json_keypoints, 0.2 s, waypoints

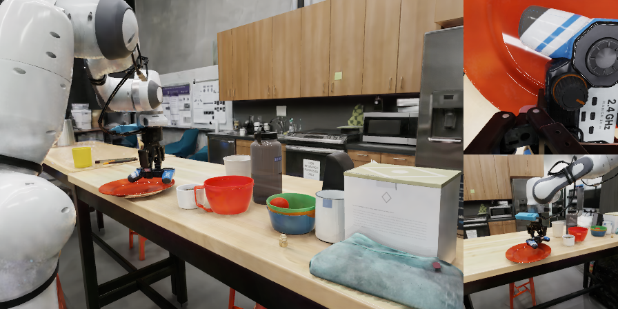R 563 280 64, 0 2 -100, 96 29 0, 58. Camera -180 -481 282, 85 51 -15, 51 -86 -4
{"arm": {"points": [563.6, 277.8, 184.4, 525.8, 268.4, 64.3, 600.8, 290.8, 64.5]}}

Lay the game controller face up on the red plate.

{"arm": {"points": [560.4, 315.8, 191.3, 542.1, 308.7, 71.3, 577.2, 324.3, 71.2]}}
